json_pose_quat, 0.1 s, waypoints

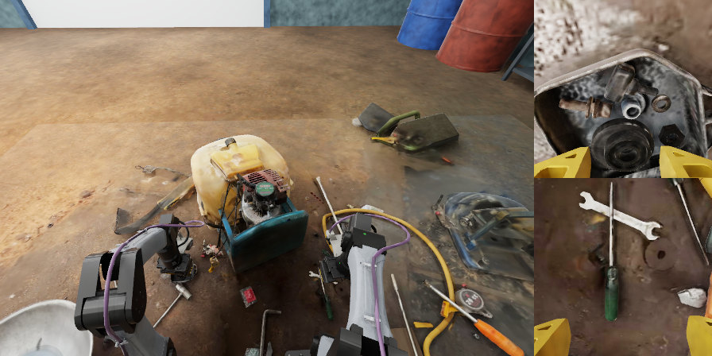R 199 -280 393, 14 1 -99, 9 -100 0, 58. L 279 234 276, -1 -1 -100, -16 -99 1, 34. Camera -84 -48 1106, 70 -4 -72, -5 -100 1
{"right": {"position": [0.199, -0.280, 0.393], "rotation": [0.002, -0.997, -0.046, -0.069], "gripper": 0.058}, "left": {"position": [0.279, 0.234, 0.276], "rotation": [0.004, 0.997, -0.081, -0.004], "gripper": 0.034}}

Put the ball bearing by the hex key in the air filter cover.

{"right": {"rotation": [0.004, -0.997, -0.045, -0.062]}, "left": {"position": [0.277, 0.229, 0.338], "rotation": [0.004, 0.997, -0.081, -0.003], "gripper": 0.060}}
